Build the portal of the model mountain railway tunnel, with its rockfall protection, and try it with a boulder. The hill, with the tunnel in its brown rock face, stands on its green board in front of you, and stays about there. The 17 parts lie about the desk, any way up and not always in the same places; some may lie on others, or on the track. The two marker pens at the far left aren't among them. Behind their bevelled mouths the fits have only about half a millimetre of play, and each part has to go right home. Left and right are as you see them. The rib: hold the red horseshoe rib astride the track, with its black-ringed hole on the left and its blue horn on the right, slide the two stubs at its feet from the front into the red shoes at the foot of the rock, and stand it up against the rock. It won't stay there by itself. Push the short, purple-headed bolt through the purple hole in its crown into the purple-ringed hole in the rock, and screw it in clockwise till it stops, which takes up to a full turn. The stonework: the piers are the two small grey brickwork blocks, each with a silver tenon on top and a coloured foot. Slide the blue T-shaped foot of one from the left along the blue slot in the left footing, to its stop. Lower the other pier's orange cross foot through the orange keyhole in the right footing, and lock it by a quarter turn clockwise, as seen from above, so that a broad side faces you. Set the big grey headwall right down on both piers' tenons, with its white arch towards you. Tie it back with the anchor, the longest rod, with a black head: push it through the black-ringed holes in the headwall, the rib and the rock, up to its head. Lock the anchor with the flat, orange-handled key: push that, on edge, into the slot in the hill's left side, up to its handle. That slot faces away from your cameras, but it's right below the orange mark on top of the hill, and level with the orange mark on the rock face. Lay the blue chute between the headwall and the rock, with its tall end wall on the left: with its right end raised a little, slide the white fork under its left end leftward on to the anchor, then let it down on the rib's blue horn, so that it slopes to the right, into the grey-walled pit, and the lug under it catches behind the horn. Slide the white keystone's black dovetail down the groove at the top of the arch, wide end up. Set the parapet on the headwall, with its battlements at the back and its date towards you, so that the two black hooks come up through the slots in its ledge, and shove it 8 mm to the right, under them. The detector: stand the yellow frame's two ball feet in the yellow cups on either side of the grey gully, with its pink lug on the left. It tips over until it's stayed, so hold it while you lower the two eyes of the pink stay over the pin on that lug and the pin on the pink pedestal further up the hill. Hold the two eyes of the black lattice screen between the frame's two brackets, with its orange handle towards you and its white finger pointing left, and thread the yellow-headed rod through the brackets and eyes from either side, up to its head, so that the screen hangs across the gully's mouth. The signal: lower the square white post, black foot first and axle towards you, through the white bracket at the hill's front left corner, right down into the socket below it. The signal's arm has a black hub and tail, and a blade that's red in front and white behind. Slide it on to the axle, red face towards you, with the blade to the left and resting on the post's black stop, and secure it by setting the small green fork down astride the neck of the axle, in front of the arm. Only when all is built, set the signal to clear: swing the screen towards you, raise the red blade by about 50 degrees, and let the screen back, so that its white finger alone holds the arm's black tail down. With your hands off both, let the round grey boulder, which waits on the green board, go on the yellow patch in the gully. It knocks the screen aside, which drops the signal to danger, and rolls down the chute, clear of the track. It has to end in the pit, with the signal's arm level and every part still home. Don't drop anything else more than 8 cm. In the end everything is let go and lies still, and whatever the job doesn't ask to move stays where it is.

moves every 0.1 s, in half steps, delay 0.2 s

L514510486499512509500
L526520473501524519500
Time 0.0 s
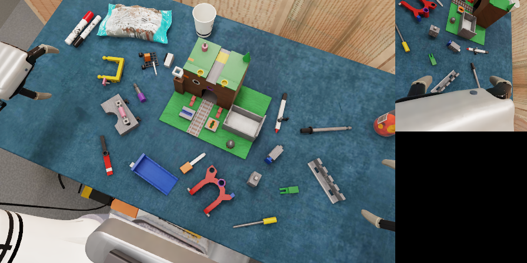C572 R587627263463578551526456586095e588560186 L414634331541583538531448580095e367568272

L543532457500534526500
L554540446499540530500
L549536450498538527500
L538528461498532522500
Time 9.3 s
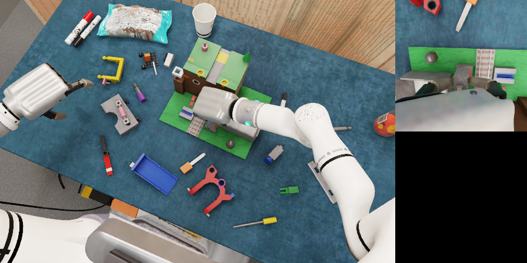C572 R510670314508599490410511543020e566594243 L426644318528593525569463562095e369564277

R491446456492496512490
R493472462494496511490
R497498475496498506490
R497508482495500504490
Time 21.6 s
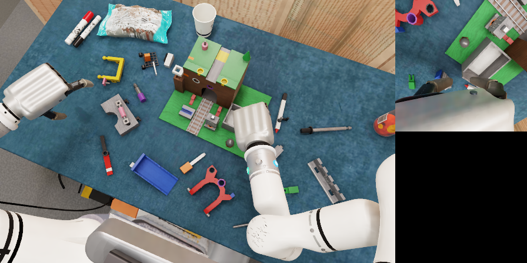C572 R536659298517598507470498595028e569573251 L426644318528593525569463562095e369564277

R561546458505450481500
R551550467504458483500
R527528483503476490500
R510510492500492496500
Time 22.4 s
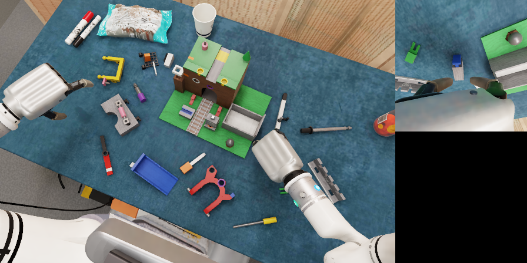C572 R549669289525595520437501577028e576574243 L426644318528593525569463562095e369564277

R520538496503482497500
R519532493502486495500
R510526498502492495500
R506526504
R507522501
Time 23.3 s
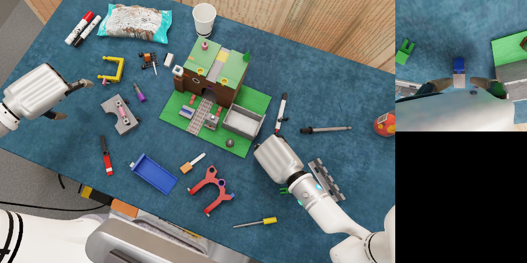C572 R553679290525594524430500571028e575582241 L426644318528593525569463562095e369564277

R504512499
R504514500
R506516500
R506518498
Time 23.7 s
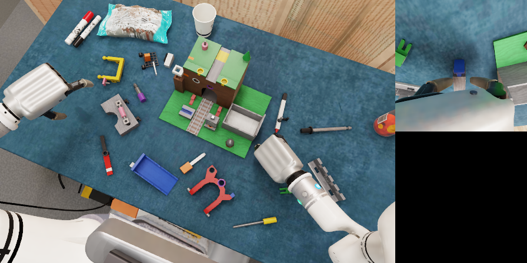C572 R553681291525594524430500571028e574585241 L426644318528593525569463562095e369564277

R505514496
R501504497
hold
hold
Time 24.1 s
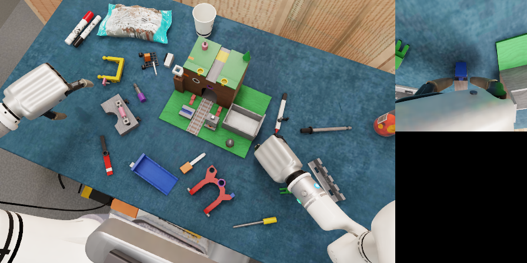C572 R554683291525594524430500571028e573587240 L426644318528593525569463562095e369564277

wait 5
R502500499500498500468
R502500499500498500468
R501500502500500500485
R500500500500500500485
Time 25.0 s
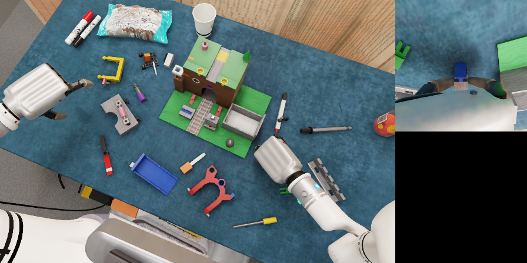C572 R554683291525594524429501571020e573587240 L426644318528593525569463562095e369564277

R500500500500500500485
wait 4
R500476500 L514500497483504494460
R500452500 L526502496467508487460
R486424501510488498490 L543504496458510487462
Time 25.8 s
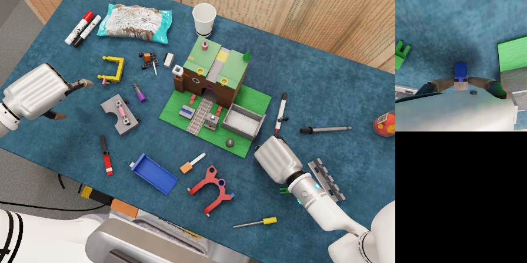C572 R554682290525594523429501571020e574584241 L428644317531593519569464563074e370563279

R471412497519478494490 L557510492451512485482
R437406488527466493490 L568510488448514484493
R414408485533460491490 L570512487449516486500
R398422483535454495490 L575512483448516484500
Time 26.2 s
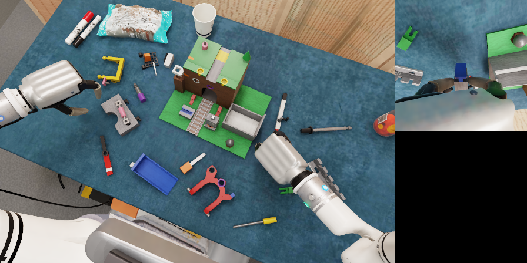C572 R548665290525589539420497560020e576575243 L439645315543589483570479568035e376558288

R393434480533454497490 L579514481450514483500
R390452479535454497490e488512509 L584516473450516483500
R388464478534452499490e483522511 L585516470450516483500
R389480480535452501490 L588516463449516481500
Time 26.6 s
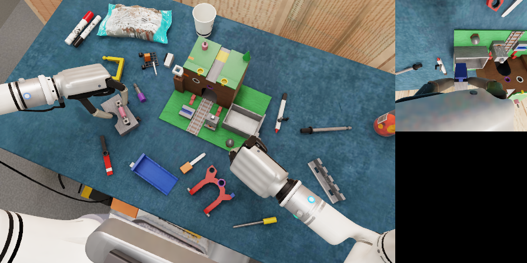C572 R526651286511574567405489528020e573574247 L455647312551568448574496567035e386560298

R387488483536452503490 L588518456449516481500
R391502481533450506490 L592518444448516482500
R396508483533450508490 L592518435449516481500
R418510488532454509490 L576516431459514484500
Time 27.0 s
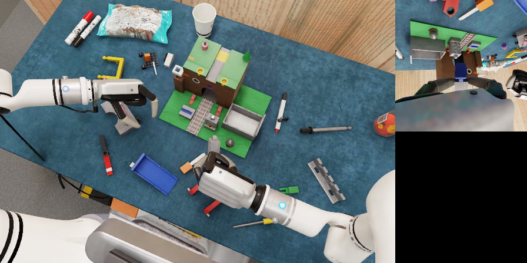C572 R504649282484555582402485491020e566582249 L473650304552535422581510558035e398571304

R438508490525460509490 L561514431471510488500
R471502497515478505490 L531508460484506493500
R490498497505494502490 L511502485
hold
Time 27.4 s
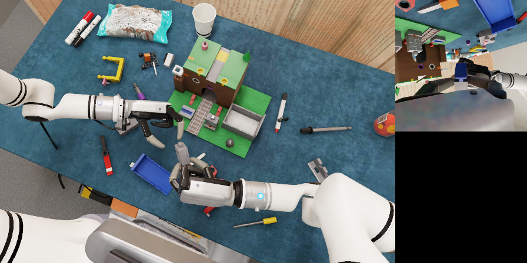C572 R492651281460540582408485463020e558593251 L485652292548512413585515550035e406582306

hold
hold
L508500488502500499500
L514502481503498497500
L515504483
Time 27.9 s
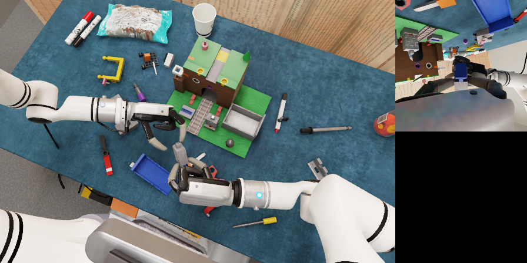C572 R492651281460540583408485463020e557594250 L486653291548513413586514550035e407583305

L509504490
L507502491
L506502489
L506502489
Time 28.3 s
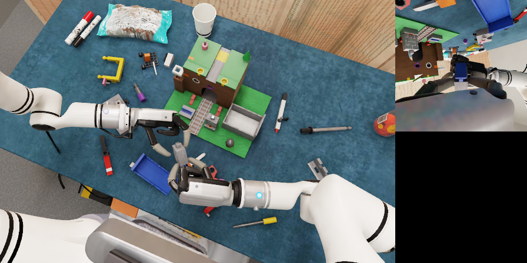C572 R492651280460540583408485463020e557594250 L488653289549513414585513550035e407585305

L506502489
L506502489
L506502493
hold
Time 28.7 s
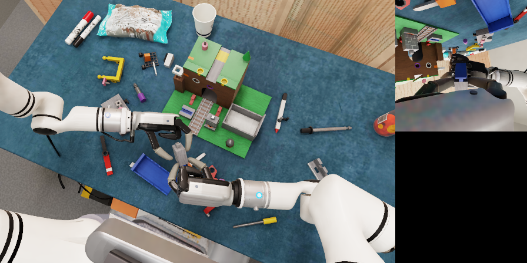C572 R492651280460540583408485463020e557594250 L489653286549513414586513550035e407585305

hold
hold
hold
L500502500502500499466
L500500500502500499466
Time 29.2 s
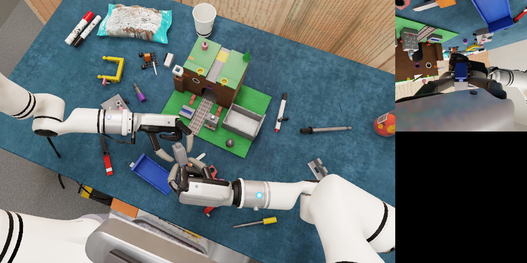C572 R492651280460540583408485463020e557594250 L490653286549513414585513550035e407585305

L499500503500500500484
L499500503500500500484
L498500501500500500484
hold
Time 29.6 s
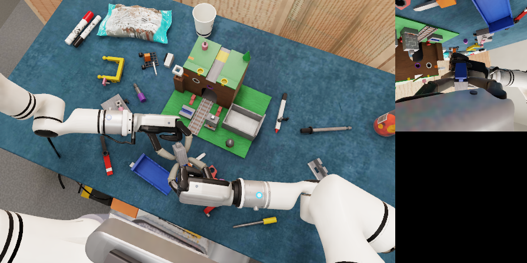C572 R492651281460540583408485463020e557594250 L490653286549513414585513550021e407585305

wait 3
R500500500500500500520
R500500500500500500520
R500500500500500500514
hold
hold
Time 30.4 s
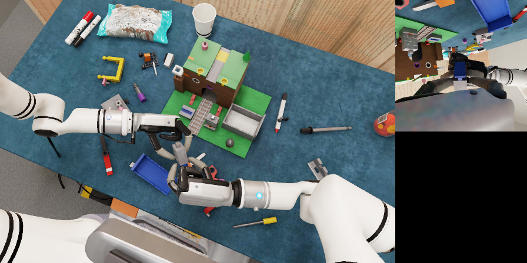C572 R491650280460539583409484463027e558593250 L489653286549513414585512550021e407585305

hold
R509492484
R518484465
R532478455494502500500
R541476458490508502500
R564472472480522508500 L497502510506494504490
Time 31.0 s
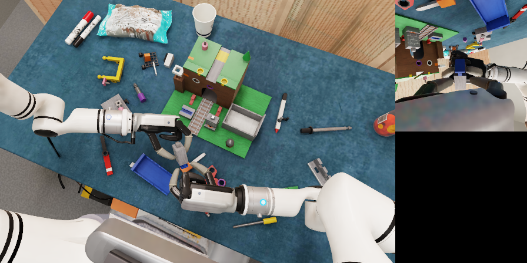C572 R495647275460540583408484464027e561590249 L489653286549513414585512550021e406585305

R583470482468534513500 L493506520512488508490
R592476498467540515500 L485512543517482510490
R591482507466542518500 L478516558520480513490
R589490512468542517500 L474518569521478515490
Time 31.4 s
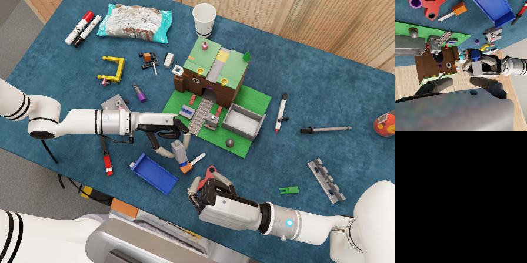C572 R510642271474553581405472487027e571585244 L488655289554522419581512557021e403583304

R589492512468542517500 L473520573521476515490
R590496509469542519500e540484445 L472524576521476515490
R589498507471542520500e538484444 L473526573520476513490
R587502508473544519500 L475526572520478513490
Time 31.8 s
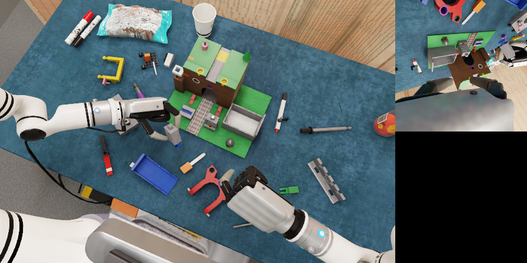C572 R528640273488569571411460524027e579582235 L482659304562541433570510571021e398580303

R588502506474544521500 L477528572520478513490
R587504497475544523500 L481530572521476515490
R588504495477544522500 L484534569520476513490
R585506487477544522500e522480446 L490536562520476512490
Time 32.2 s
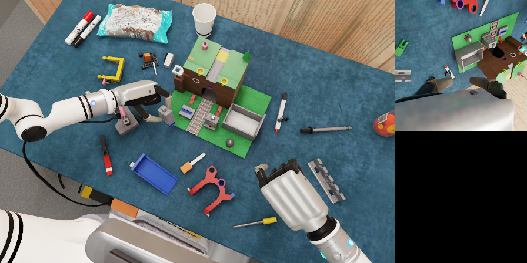C572 R545641273495581558431456557027e585579225 L477666319565559452557503582021e395582300

R587506485478544522500e521476444 L492540561520476513490
R585508475479546523500 L506544547520476512490
R583508471481546523500 L515548537520478512490
R573506467484540519500 L527542513511484506490
